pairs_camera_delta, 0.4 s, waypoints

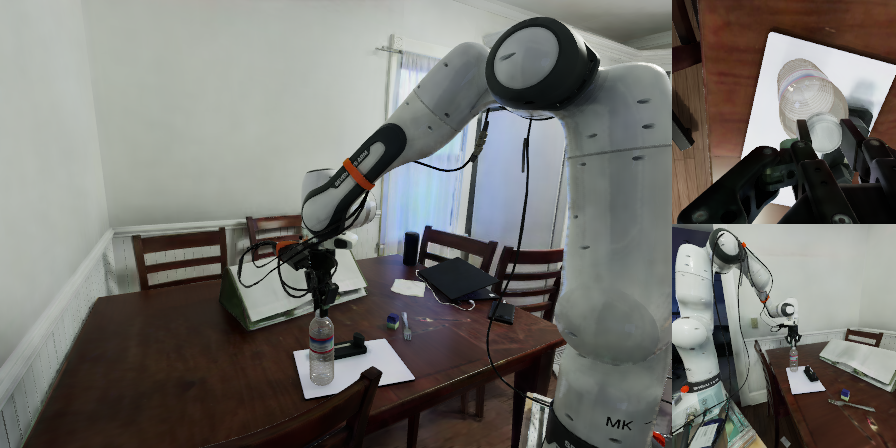R -38 215 816, -1 98 21, -51 -19 84, 28. Camera 589, 2 -98 -21

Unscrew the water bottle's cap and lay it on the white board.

position x=+2 y=+25 z=+3 rotation rx=+0.4 ry=-26.4 rz=-5.0 grip=-28
